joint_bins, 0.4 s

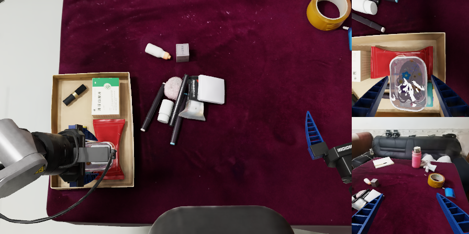R joints 28 -8 -31 -131 98 -50 33, 343 -322 246, 94 24 -26, 25 -97 -1, 102. L joints -35 81 -62 -118 -105 -44 -46, 281 220 78, 8 -35 -93, -100 -3 -8, 80. Camera 127 18 1151, 23 -1 -97, -2 -100 0

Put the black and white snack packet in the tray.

128 128 128 128 128 128 128 255 115 139 141 100 125 112 75 200
